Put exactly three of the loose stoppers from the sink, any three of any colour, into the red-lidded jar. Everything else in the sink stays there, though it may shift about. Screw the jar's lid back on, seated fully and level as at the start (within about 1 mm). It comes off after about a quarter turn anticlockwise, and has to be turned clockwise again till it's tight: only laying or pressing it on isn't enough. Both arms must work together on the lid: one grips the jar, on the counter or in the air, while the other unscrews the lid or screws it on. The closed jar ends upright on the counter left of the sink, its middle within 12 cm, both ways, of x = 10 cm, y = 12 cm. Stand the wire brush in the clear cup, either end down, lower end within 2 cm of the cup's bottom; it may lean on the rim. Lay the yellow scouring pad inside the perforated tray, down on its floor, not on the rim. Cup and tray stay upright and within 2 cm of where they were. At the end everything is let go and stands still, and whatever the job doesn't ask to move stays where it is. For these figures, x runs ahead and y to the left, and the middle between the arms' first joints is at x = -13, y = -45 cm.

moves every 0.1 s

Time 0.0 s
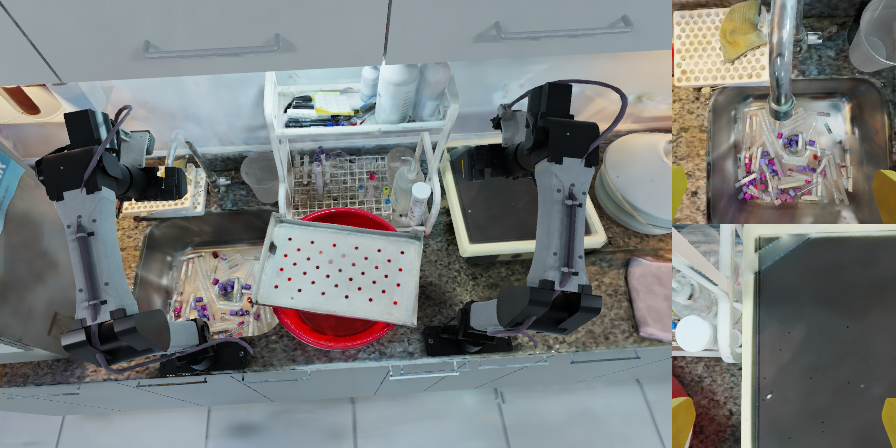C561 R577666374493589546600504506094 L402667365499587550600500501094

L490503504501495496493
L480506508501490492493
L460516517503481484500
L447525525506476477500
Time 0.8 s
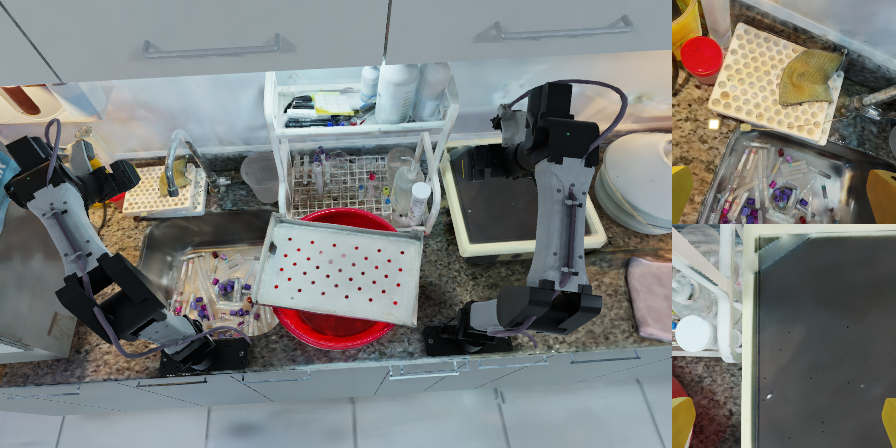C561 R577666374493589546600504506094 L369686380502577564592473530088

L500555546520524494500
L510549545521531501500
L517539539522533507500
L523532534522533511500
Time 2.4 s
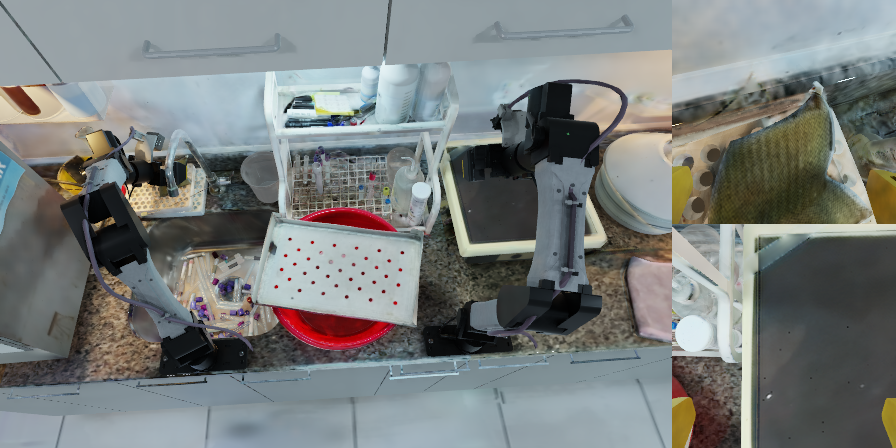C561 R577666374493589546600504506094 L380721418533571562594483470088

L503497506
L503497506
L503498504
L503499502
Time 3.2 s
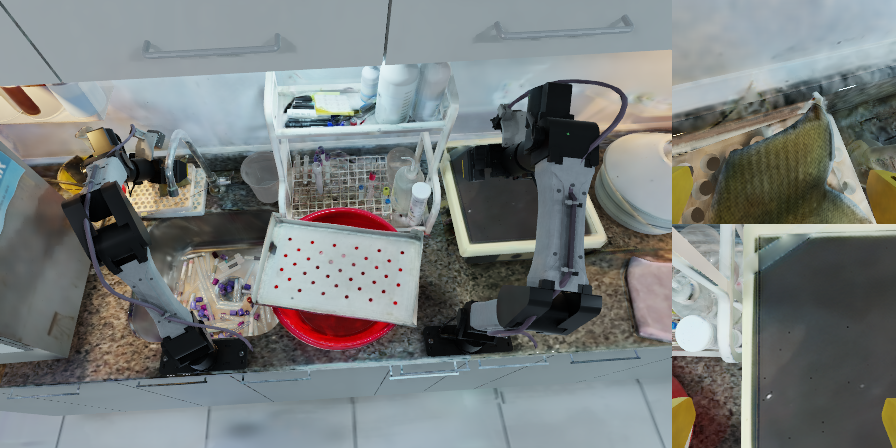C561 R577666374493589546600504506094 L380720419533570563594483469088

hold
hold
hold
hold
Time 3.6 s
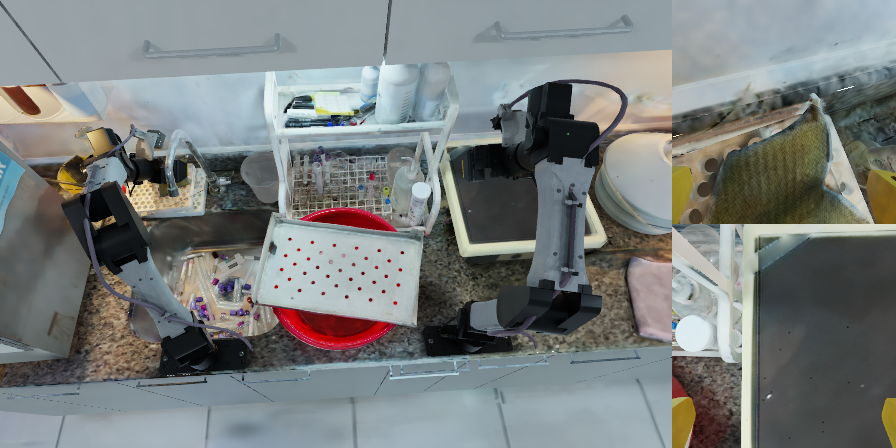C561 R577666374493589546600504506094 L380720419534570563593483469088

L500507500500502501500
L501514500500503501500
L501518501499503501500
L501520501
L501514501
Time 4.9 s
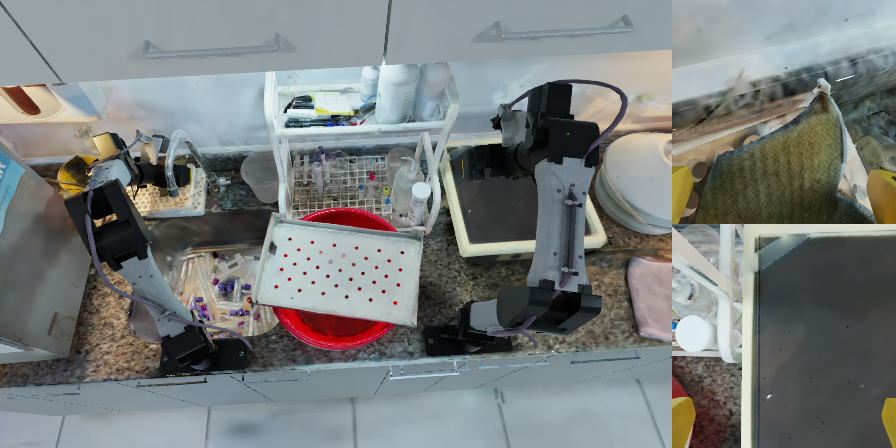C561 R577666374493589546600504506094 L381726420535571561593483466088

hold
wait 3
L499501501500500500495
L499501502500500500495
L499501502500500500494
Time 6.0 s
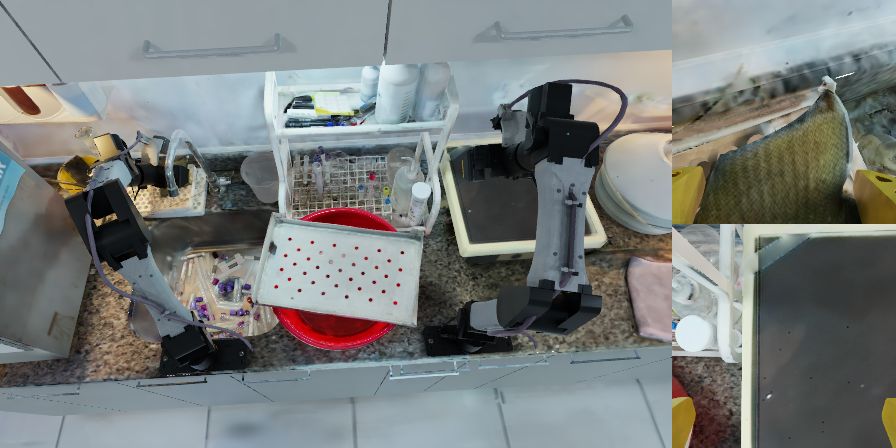C561 R577666374493589546600504506094 L381727420535571561593483466074

L499498501500500500494
L499498501500500500494
L500498501501500500494
L499497502501500500494
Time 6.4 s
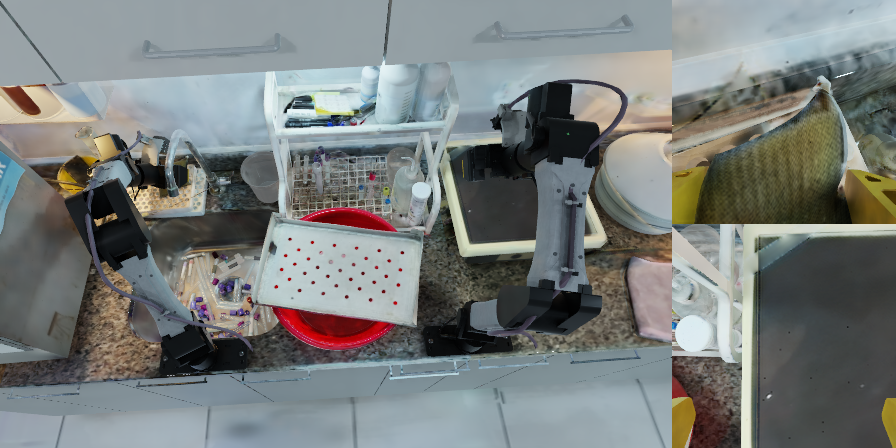C561 R577666374493589546600504506094 L381727420535571561593483466065

L500497501501500500494
L500498501501500500494
L500497501501500500494
L499498501501500500495
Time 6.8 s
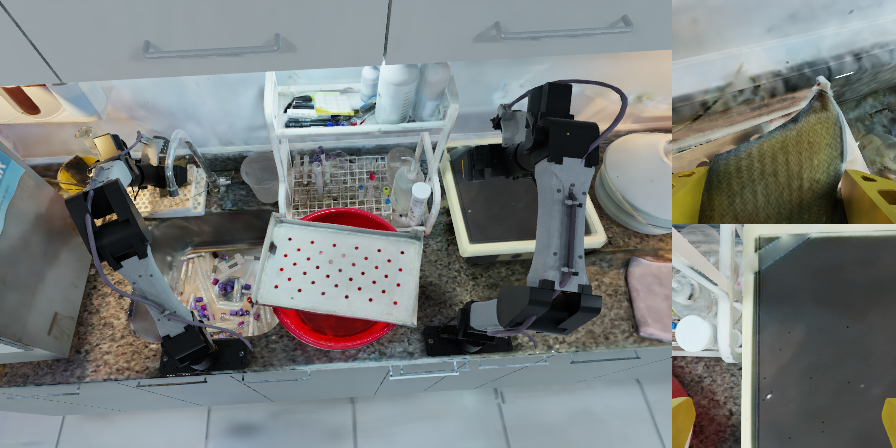C561 R577666374493589546600504506094 L381727420535571561593483466062

L497485504503500501507
L496472506505500502500
L494473495503499501500
L494478481499498499500
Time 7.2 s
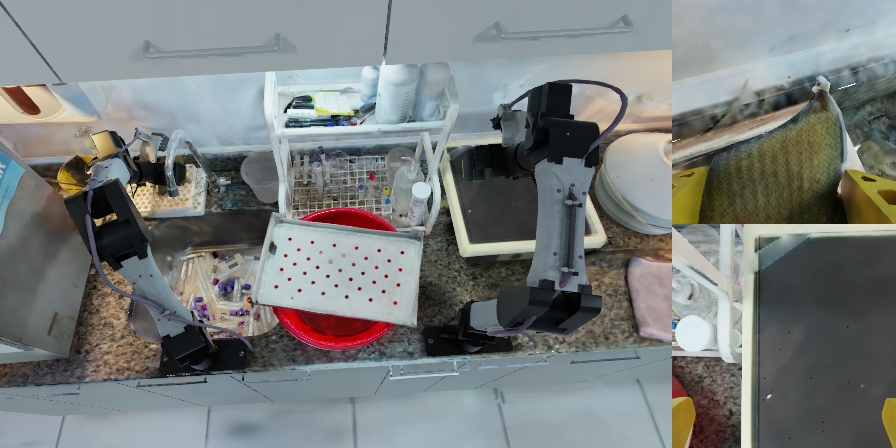C561 R577666374493589546600504506094 L380725421535570562593483466062

L493482460497497495500
L491482444498497493500
L496484426499497487500
L505486417501499483500
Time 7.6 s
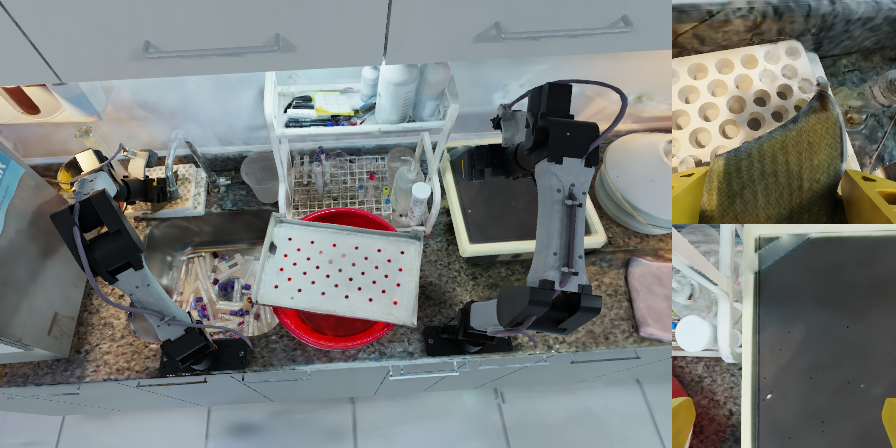C561 R577666374493589546600504506094 L379724402541570558591470472062

L523477416507503479500
L535467421514505478500
L545457428518506480500
L549452432520505482500
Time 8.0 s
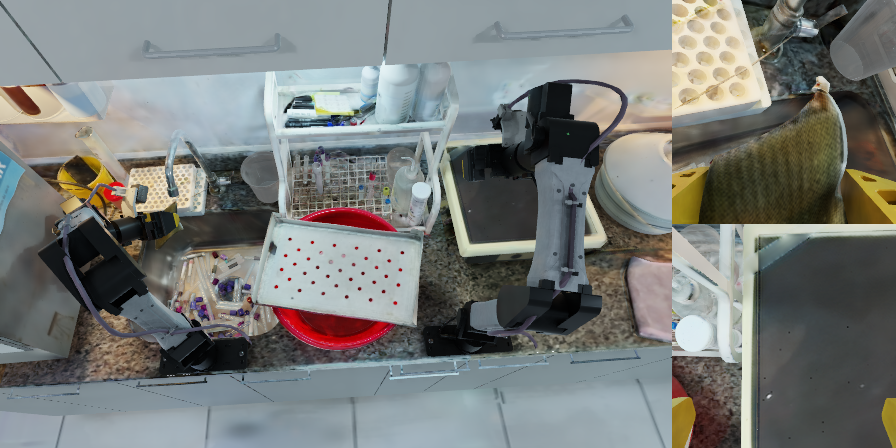C561 R577666374493589546600504506094 L390717374557555561581449470062

L557452440519506487500
L563454446518508492500
L572454458516517498500
L578456468514525503500
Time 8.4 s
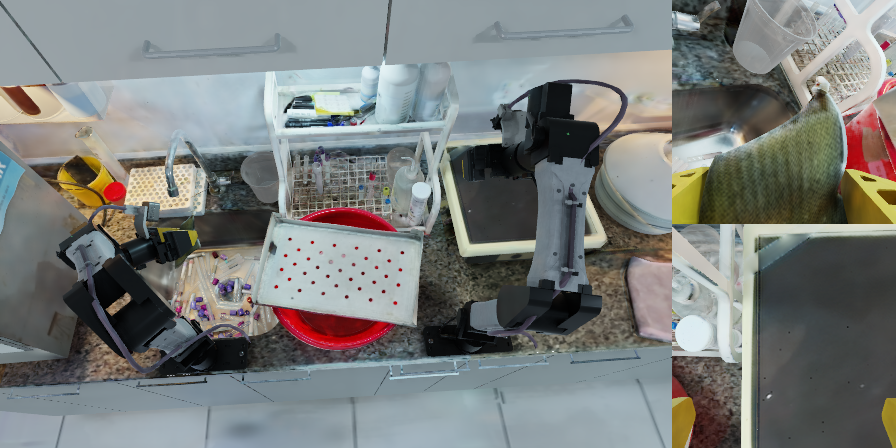C561 R577666374493589546600504506094 L412702358569541559571446455062

L579461475512532508500
L575464476509533510500
L567467478508532512500
L562471478507530514500
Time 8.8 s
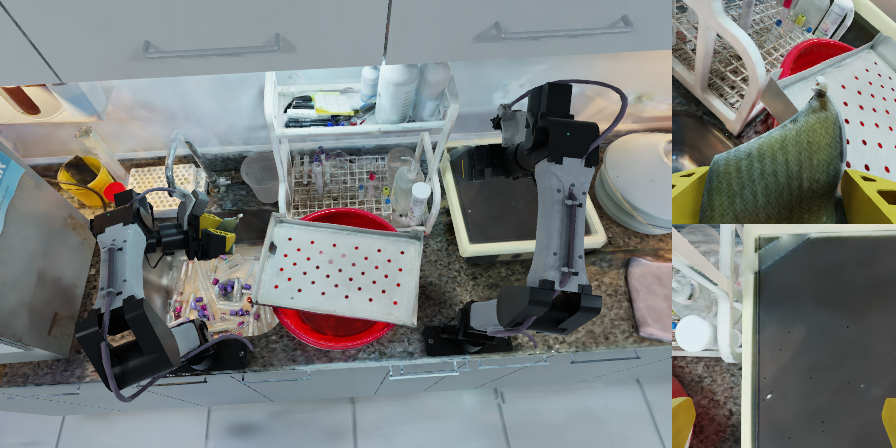C561 R577666374493589546600504506094 L439690352584544531549460423062

L562475477506528515500
L562477479507527516500
L566481478508524515500
L569487478508522514500
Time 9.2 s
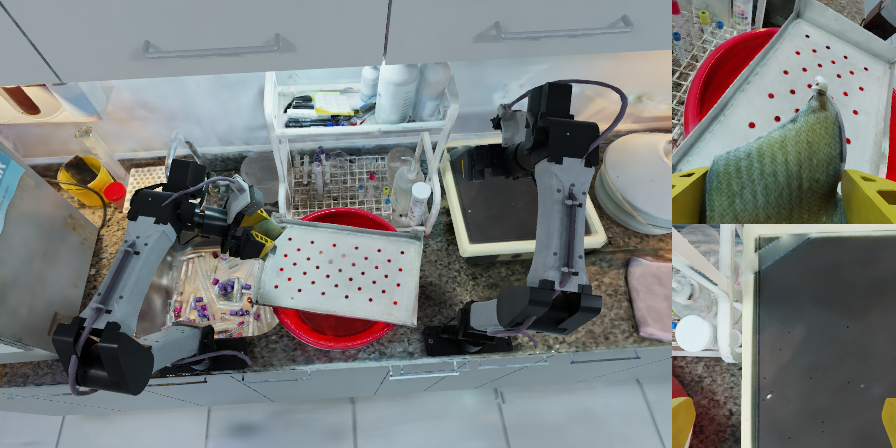C561 R577666374493589546600504506094 L464682345584553504518478404062

L561508481504517514500
L551526486501511515500
L538545490500507516500
L531554490501506515500
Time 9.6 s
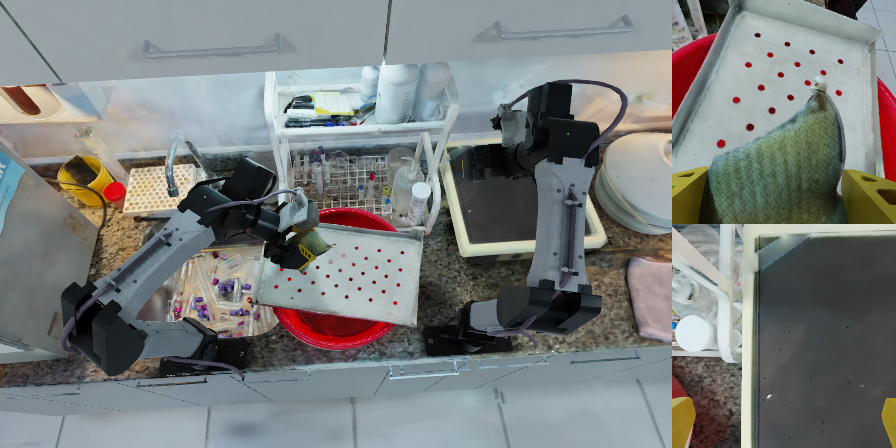C561 R577666374493589546600504506094 L484688340577563489499484401062

L516551492500502513500
L505545492499500511500
L497532497500498507500
L495527499499497505500
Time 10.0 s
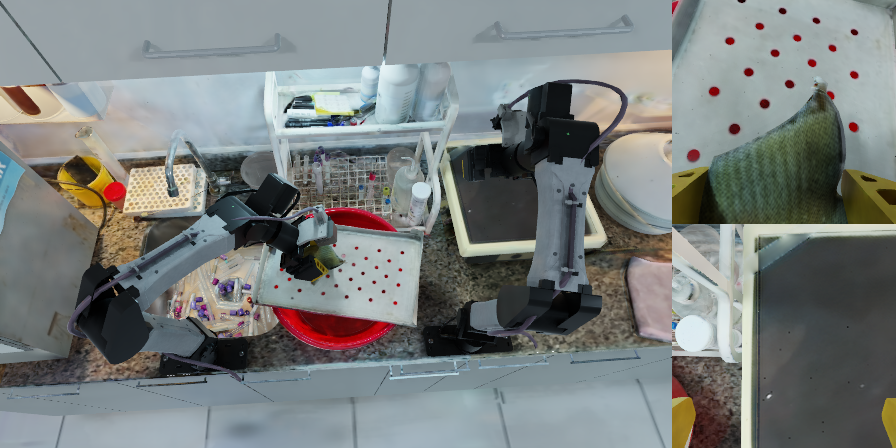C561 R577666374493589546600504506094 L489699338572568487497485401062

L494525499499497504500
L494525498498497504500
L494519497498498504500
L494514497498498504500
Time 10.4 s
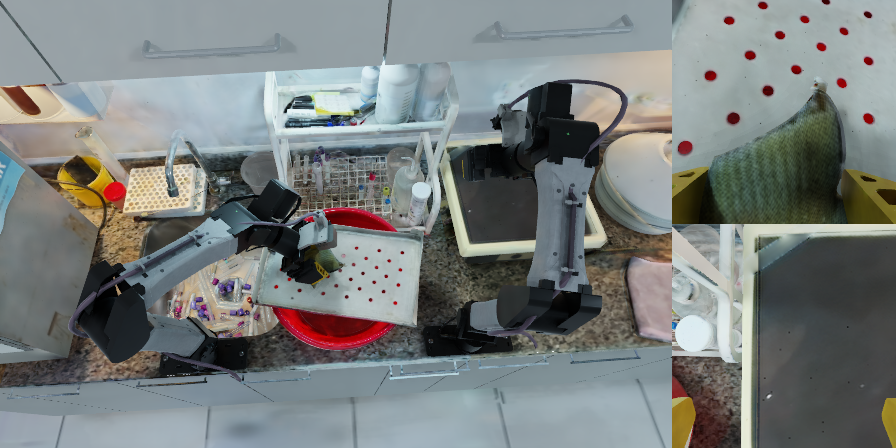C561 R577666374493589546600504506094 L488704339572569488498484401062

L495509498499498503500
L495509498499498503500
L495509497499498503500
L495509497499498503500
L496506498
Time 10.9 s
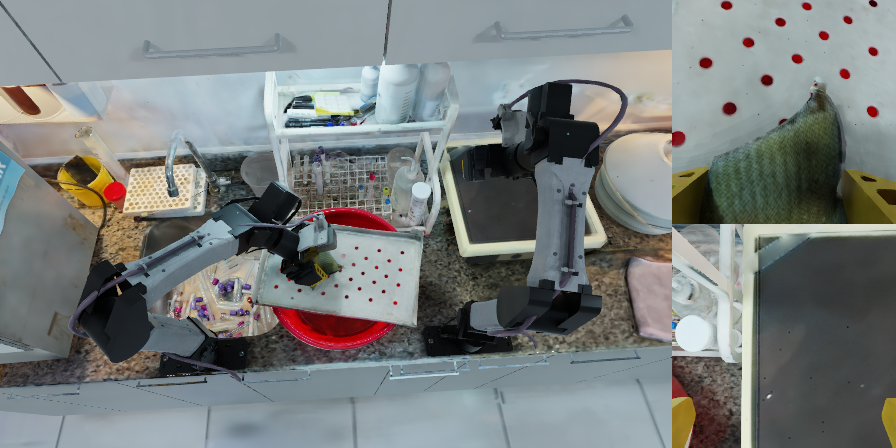C561 R577666374493589546600504506094 L488706338570570487499483401062

L497502499
hold
L499498499
L500497499
L500498499
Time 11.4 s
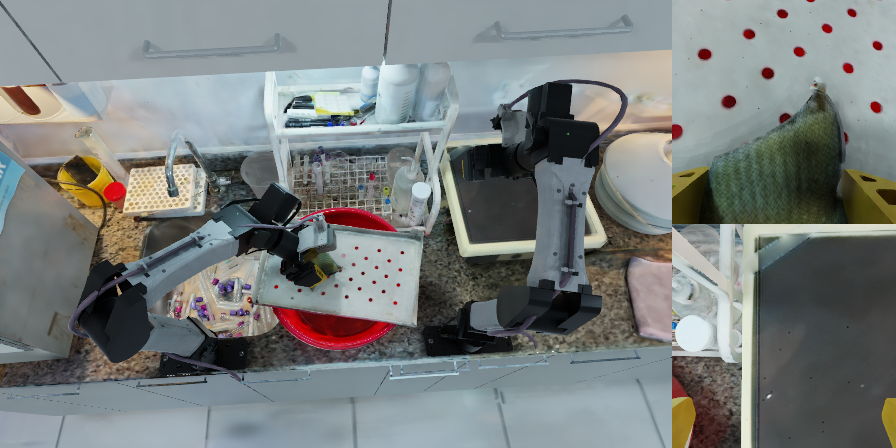C561 R577666374493589546600504506094 L487707338569571488500483402062

L500497500
L500498500
hold
hold
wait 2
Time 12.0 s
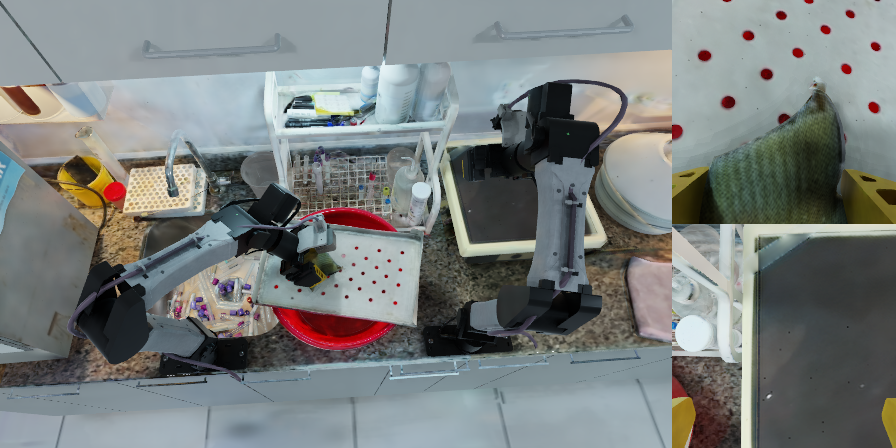C561 R577666374493589546600504506094 L487706338570571488500483401062

L500499500500500499519
L500499500500500499519
L500500500500501500510
hold
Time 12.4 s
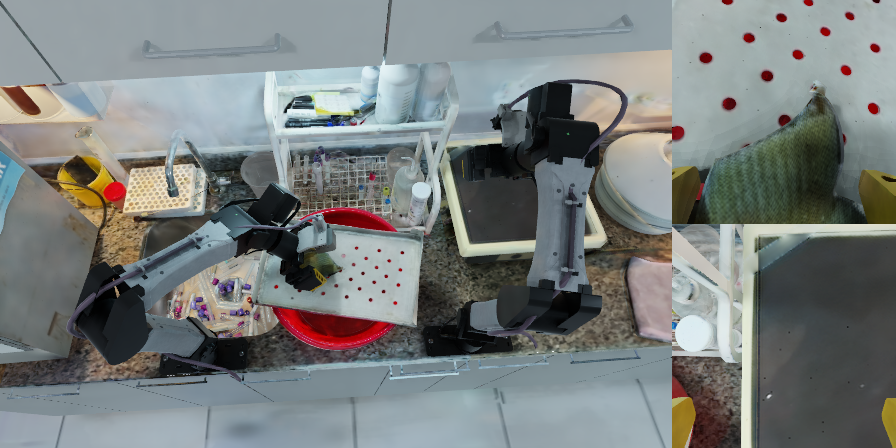C561 R577666374493589546600504506094 L487706338570571488500484401080

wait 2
L505484505502500497500
L510467511506500494500
L504457512507499494500
L496454512506497496500
L481457514510493499500
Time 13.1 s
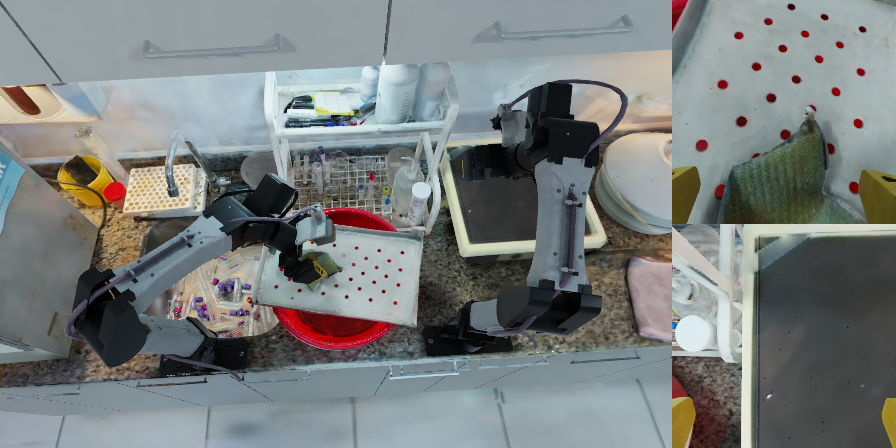C561 R577666374493589546600504506094 L487697339571570491501486401080

L473456523516490499500
L460461534523485504500
L451467542526481510500
L440483551525477518500
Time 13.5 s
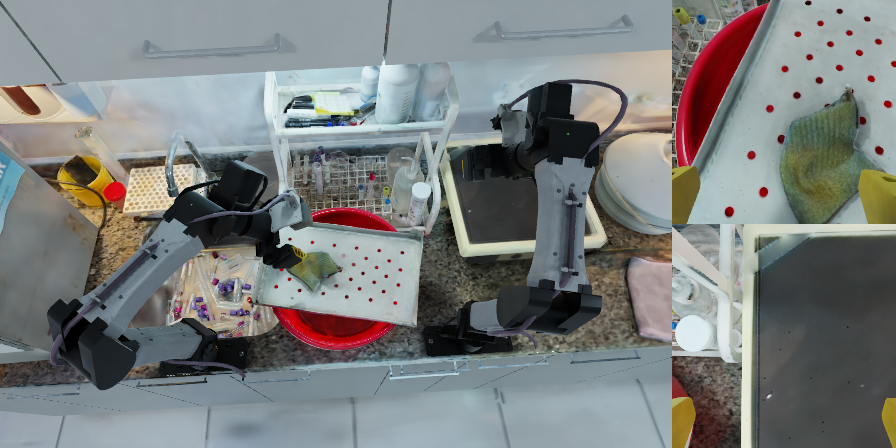C561 R577666374493589546600504506094 L474686347567572515517504402080

L433495558524474524500
L428507561520472529500
L426513561518470531500
L425523562516471533500
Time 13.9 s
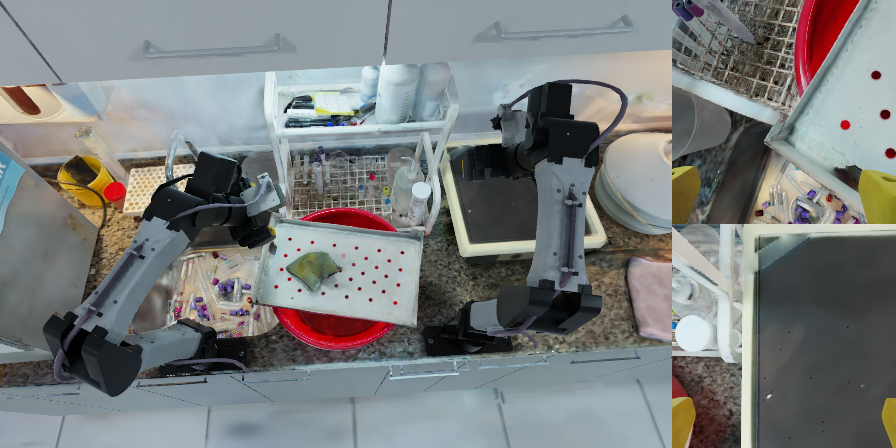C561 R577666374493589546600504506094 L452688364539580545539530413080

L424534562514472535500
L424551556512477540500
L425559550512481543500
L431558539513488546500
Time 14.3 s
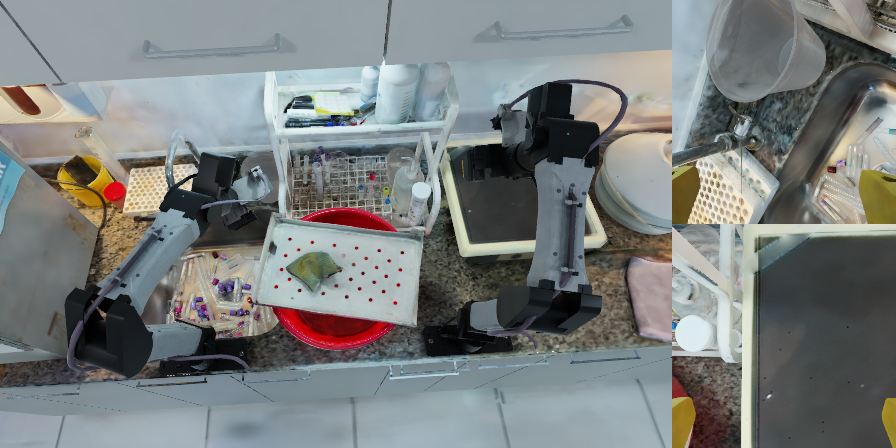C561 R577666374493589546600504506094 L433701383501576565542558430080

L436556529512493549500
L435553519509490545500
L432552514507484540500
L437538512506479525500
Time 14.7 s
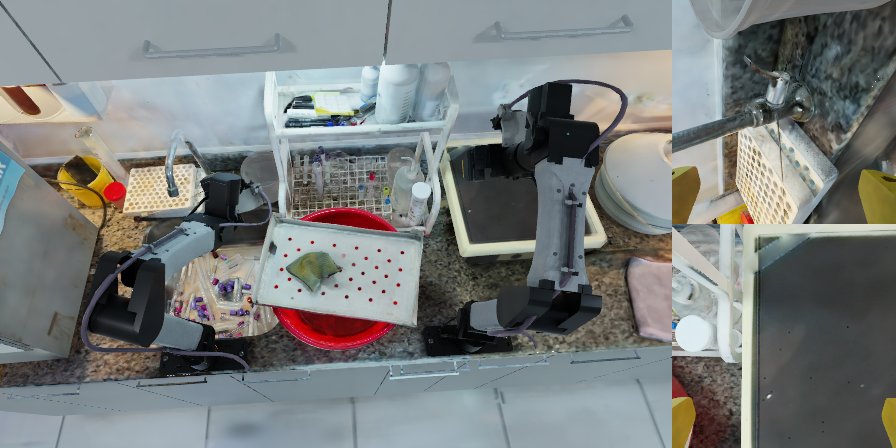C561 R577666374493589546600504506094 L417717393469559575522581446080

L446524511506477511500
L459512510506482504500
L470509509505486502500
L478513508501491502500
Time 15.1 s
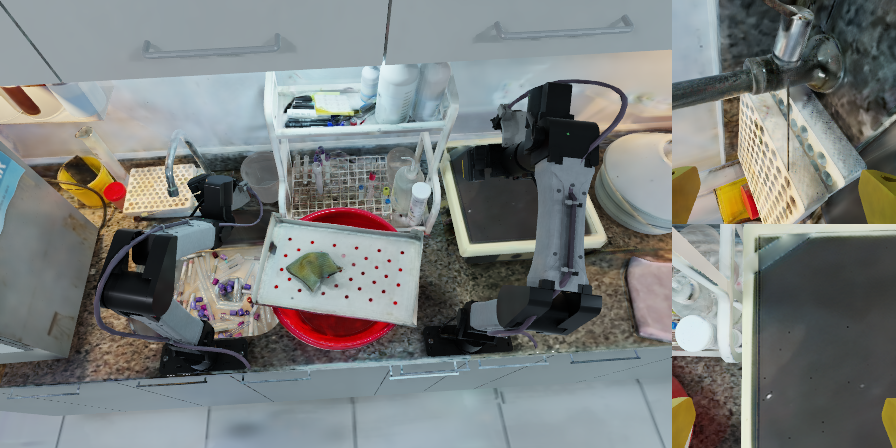C561 R577666374493589546600504506094 L406721397456552573525585454080

L482513509500494501500
L487508507500495501500
L492503505500496501500
L496499505
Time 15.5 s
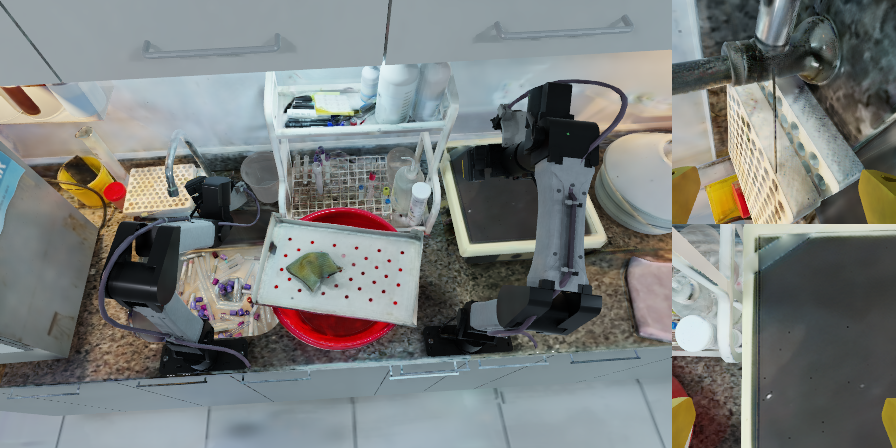C561 R577666374493589546600504506094 L403724397453553571526585454080

L496498505
L496498505
L496498505
L496498504
L496498502
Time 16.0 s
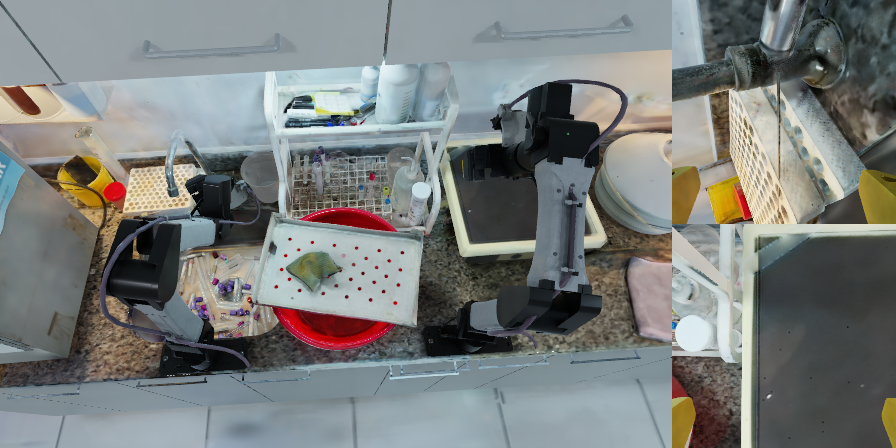C561 R577666374493589546600504506094 L403724399453552571526585455080

L496499501
L497499500
hold
hold
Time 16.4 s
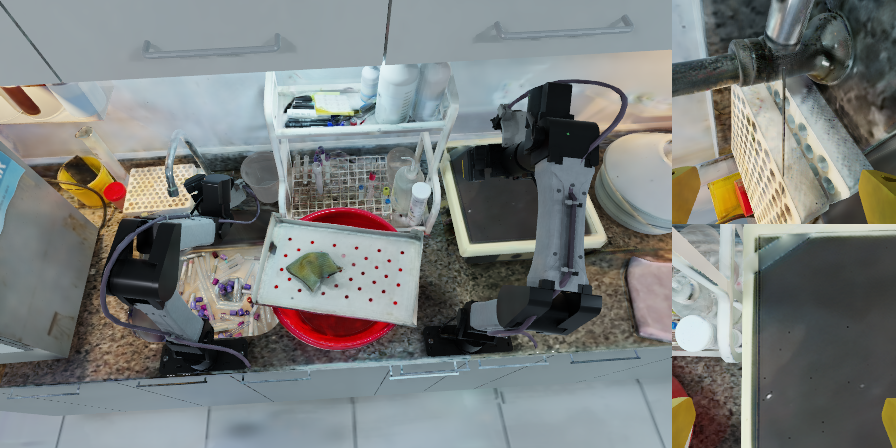C561 R577666374493589546600504506094 L402724399451552570526586455080

hold
hold
L500500500500501500495
L500500500500501500495
L500501500500501500494
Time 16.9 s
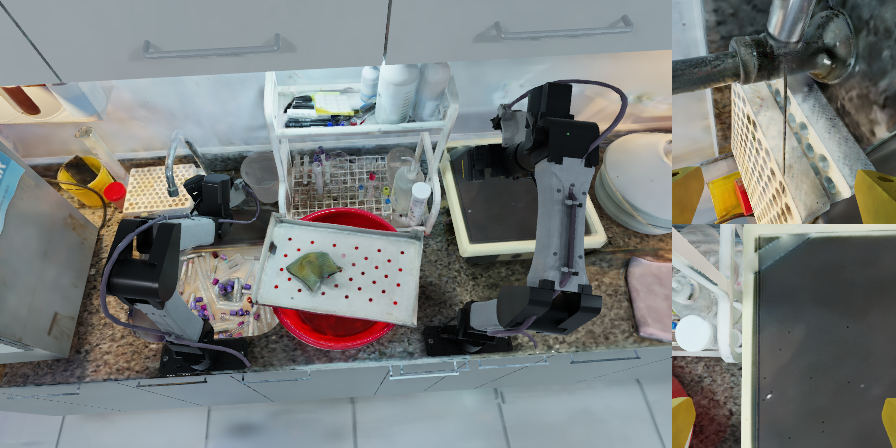C561 R577666374493589546600504506094 L402724399451552570526586456075

L501501500500501500494
L501501500500501500494
L501501500500501500494
L501501500500501500494
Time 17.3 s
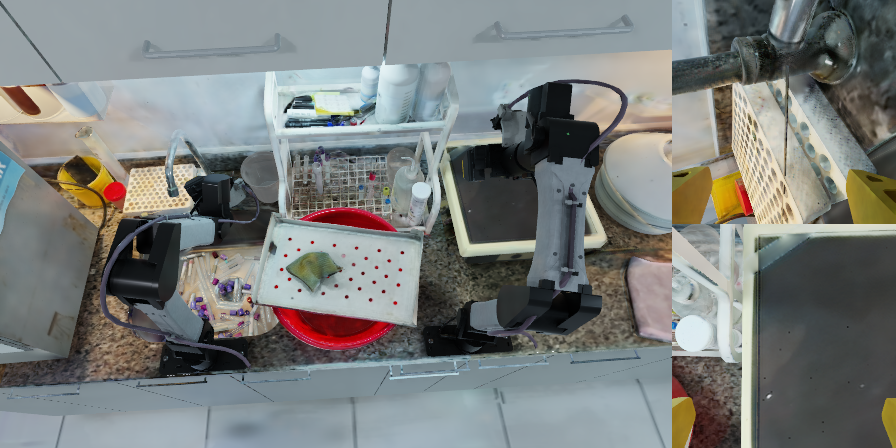C561 R577666374493589546600504506094 L402724399451551571527586456066

L501501499499501500494
L501502499499501500494
L501502499499501500494
L501502499499500500494
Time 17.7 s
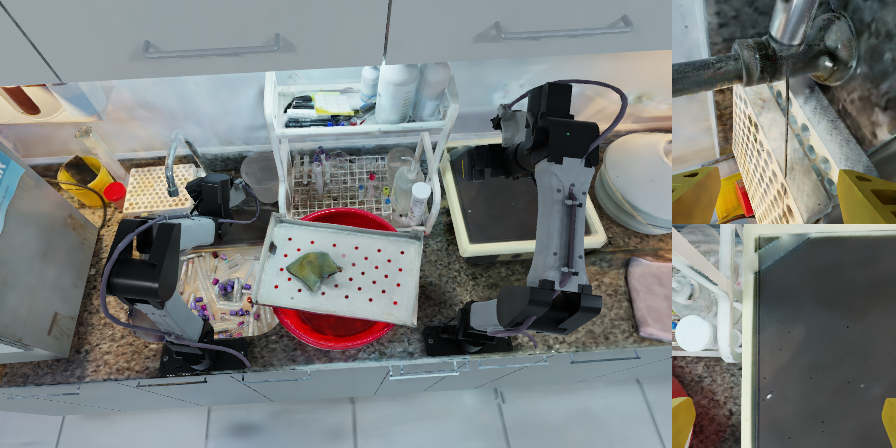C561 R577666374493589546600504506094 L402724399451551571526586456057

L500501499500500500494
L500501499500500500494
L500501499500500500494
L500501499500500500494
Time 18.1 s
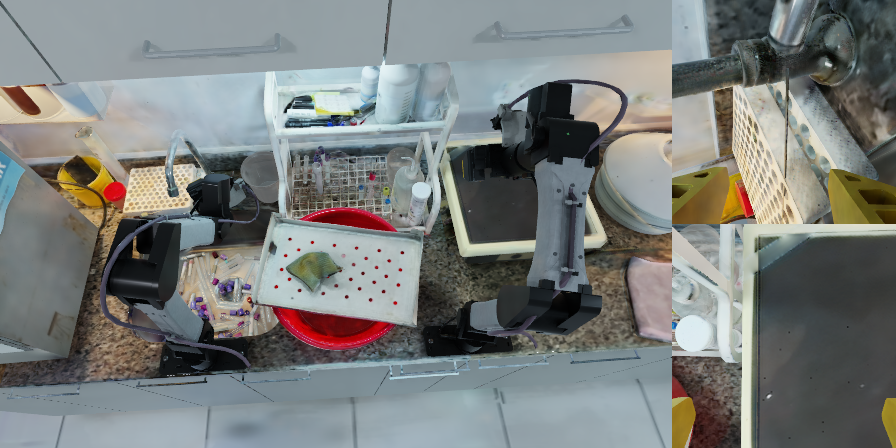C561 R577666374493589546600504506094 L402724399451551571526586456048

L500501499500500500494
L500501499500500500494
L500501499500500500494
L500502499499500500494
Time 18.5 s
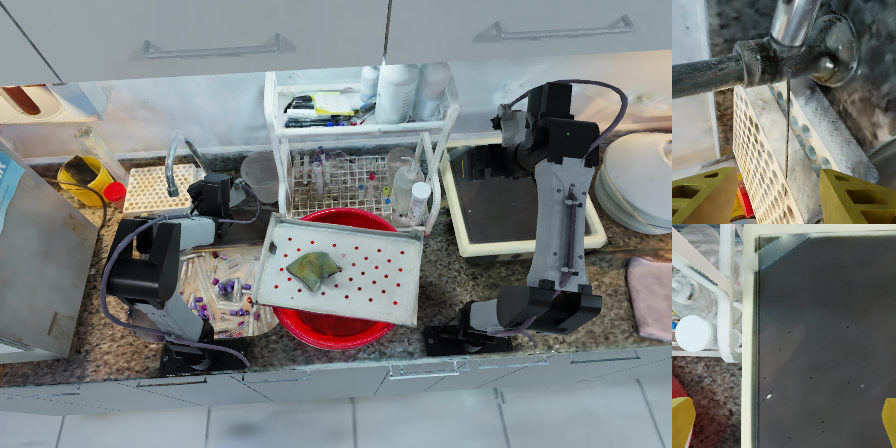C561 R577666374493589546600504506094 L402723399452551571526586456039

L500502498499500500494
L500502498499500500494
L500502498499500500494
L500501499500500500494
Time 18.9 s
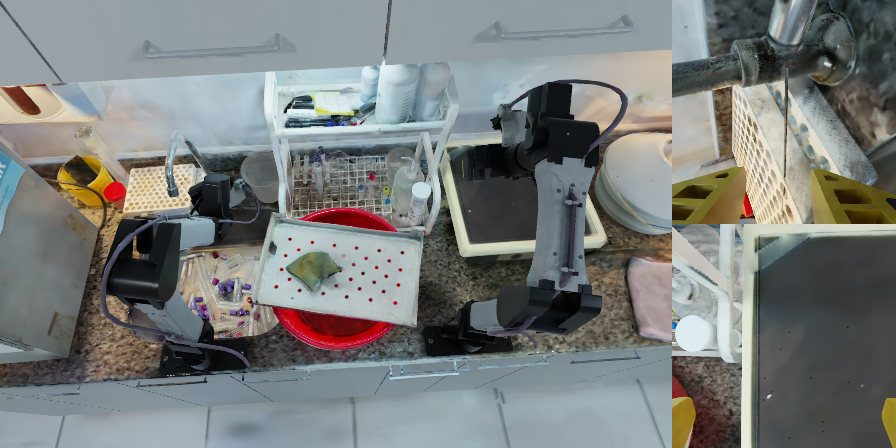C561 R577666374493589546600504506094 L402724399451551571526586456031

L500501499500500500494
L500500500500500500494
L500499500500500500494
L500499501500500500494
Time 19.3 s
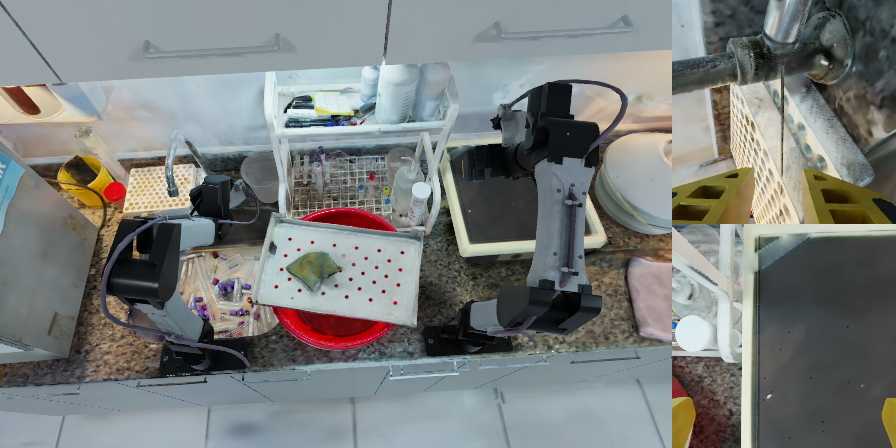C561 R577666374493589546600504506094 L402724399451552571526586455022

L500499501500500500494
L500499501500500500494
hold
hold
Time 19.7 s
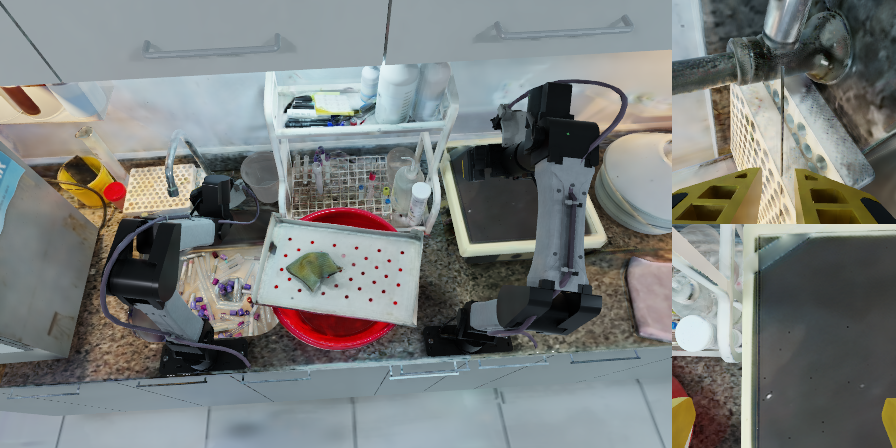C561 R577666374493589546600504506094 L402724399451552571526586455015

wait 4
L501498501
L497502504
L494505508
L492508511
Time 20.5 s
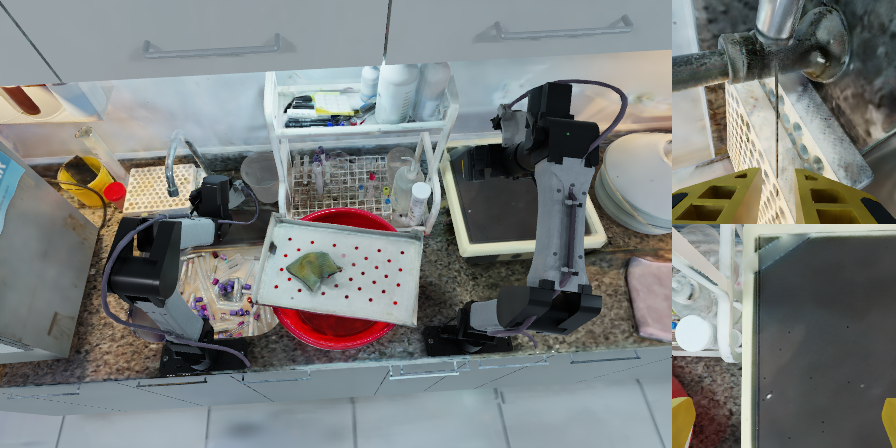C561 R577666374493589546600504506094 L400726399451552570526585455015

L492508514
L493504515
L494502515
L497500511
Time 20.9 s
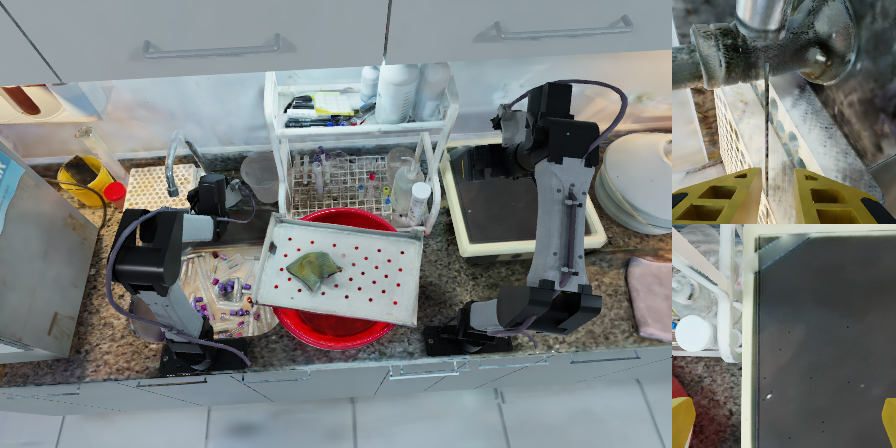C561 R577666374493589546600504506094 L398729402451553569527585454015

L499498509
L501497507
L500496506
L500497505
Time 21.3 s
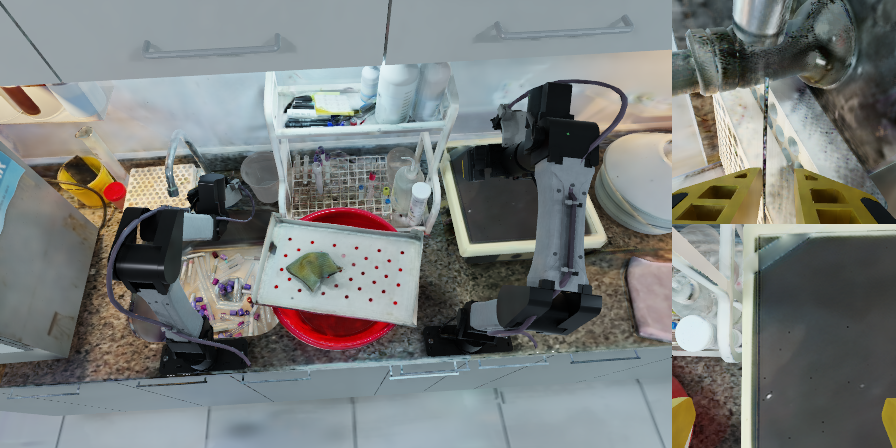C561 R577666374493589546600504506094 L398729402451553569526585454015

L500496505
L500497504
L500498503
hold
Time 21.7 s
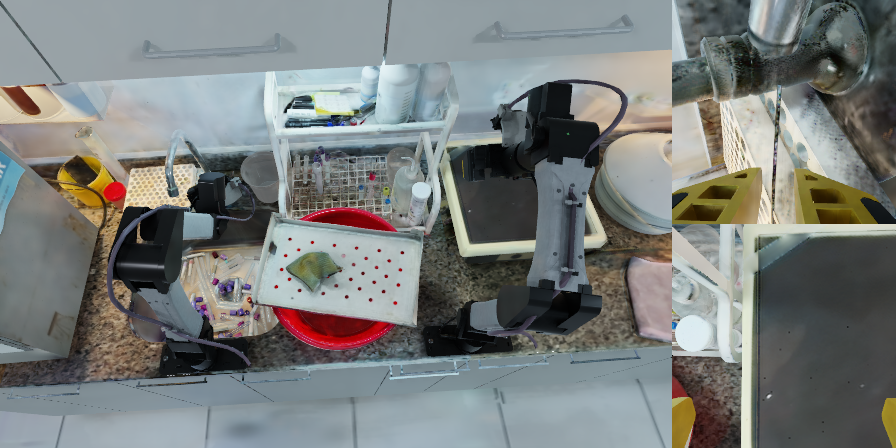C561 R577666374493589546600504506094 L398728403451552570526586455015

hold
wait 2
L499500500500499500494
L499500501500499500494
L499501500500499500492
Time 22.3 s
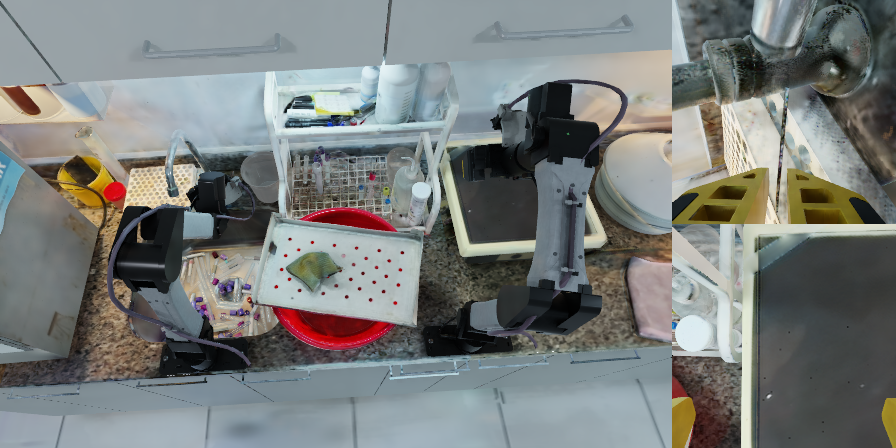C561 R577666374493589546600504506094 L398728404451552570526586455004

L499501500500499500494
hold
hold
hold
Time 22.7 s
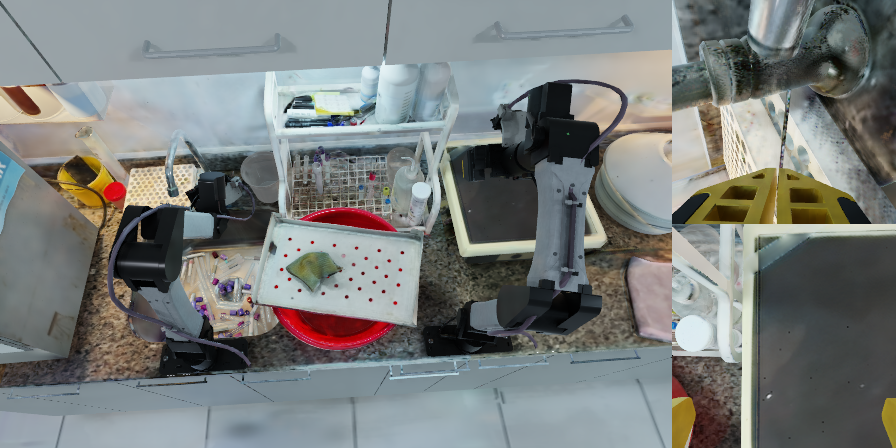C561 R577666374493589546600504506094 L398729404451552570526585455000

hold
L505489496503501499500
L510477493505502499500
L509476480507495492500
L507478468508488485500
L505488472506488487500
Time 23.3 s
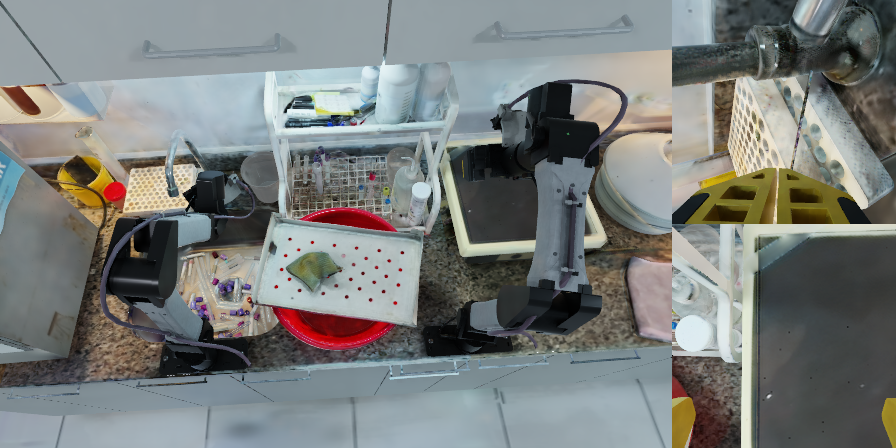C561 R577666374493589546600504506094 L399723400451552570535585461000

L502494482505492492500
L501498489503495496500
L501499490
L502499490
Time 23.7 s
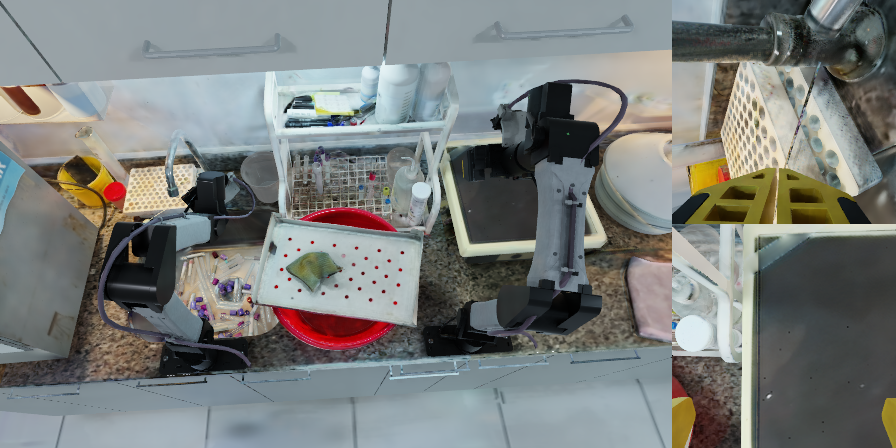C561 R577666374493589546600504506094 L399722398450553569542584466000

L502498491
L502498493
L501499496
L500500497
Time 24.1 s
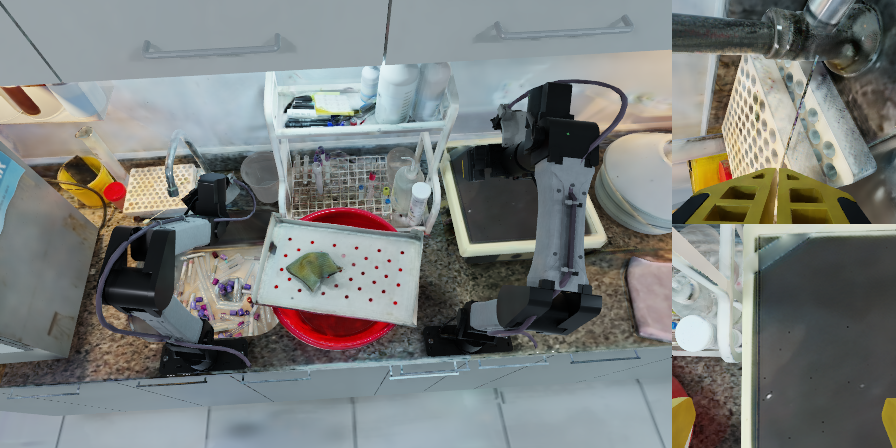C561 R577666374493589546600504506094 L400722396450552569542584466000

L500501498
hold
hold
hold
L499504505495505503522
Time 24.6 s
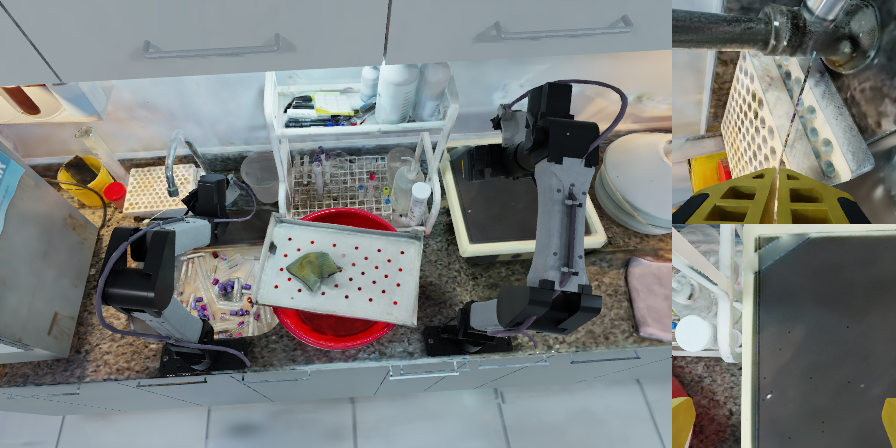C561 R577666374493589546600504506094 L399722396450552569542584466000

L498508510490510505522
L497511516487514506514
L497512522485516507500
L496513525489513505500
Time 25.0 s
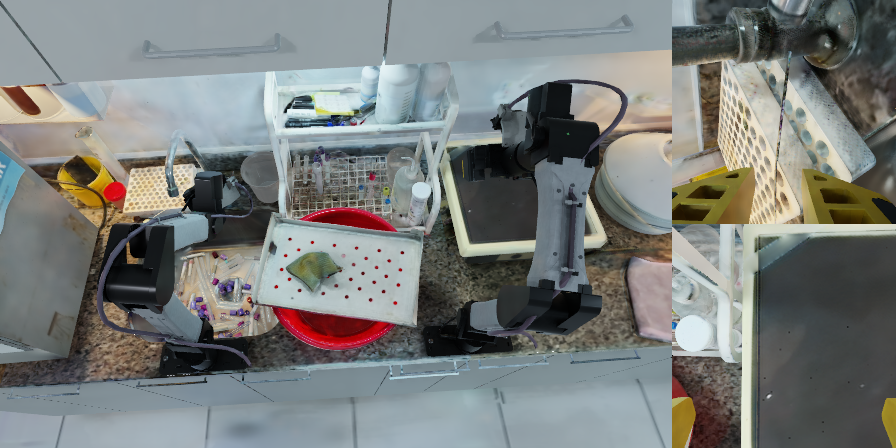C561 R577666374493589546600504506094 L398724398453558567533581452022

L495514524493509503500
L495514521496506501500
L494512521499504500500
L496507518500503500500
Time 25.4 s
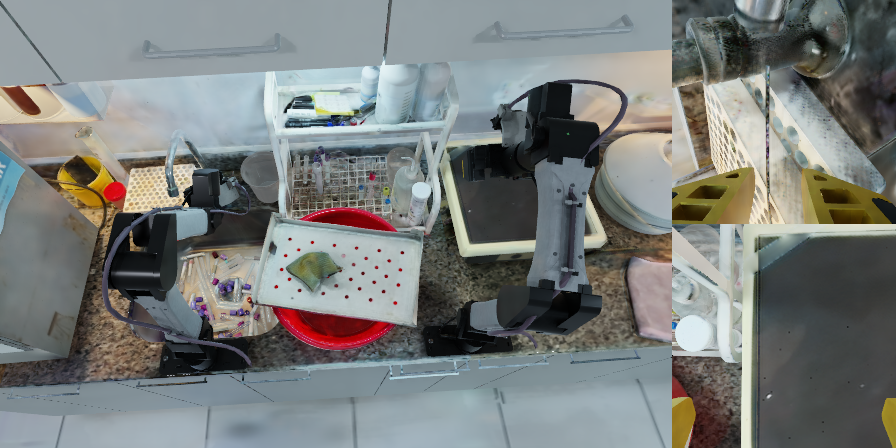C561 R577666374493589546600504506094 L397728401455561565529579447022

L498504514
L499501512
L499501512
L499501512
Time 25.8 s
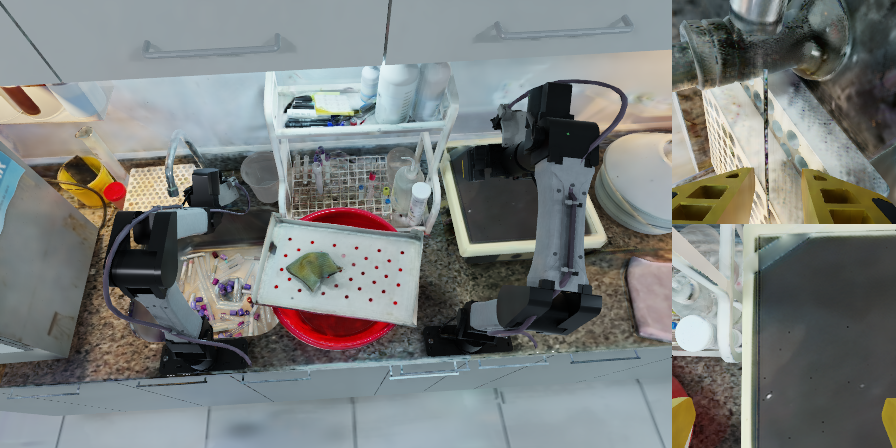C561 R577666374493589546600504506094 L397729402455561566528579446022

L499501512
L499501509
L499501505
L499501502
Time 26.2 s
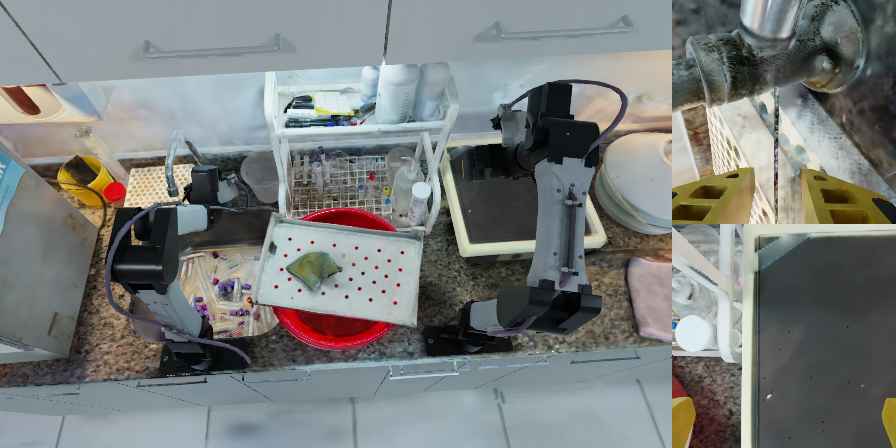C561 R577666374493589546600504506094 L396729405456561566528579446022

hold
hold
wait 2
L500500500500500500492
L500500500500500500492
